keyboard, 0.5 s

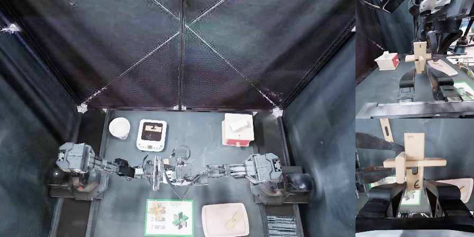R 31 1046 189, 9 99 8, 100 -9 2, 27. L 7 1073 229, 100 -6 -4, -4 2 -100, 28. Camera 1257, 0 90 43, 100 -1 0

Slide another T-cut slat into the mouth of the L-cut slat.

R> a1 w2 x27 L> d1 s2 e1 x28
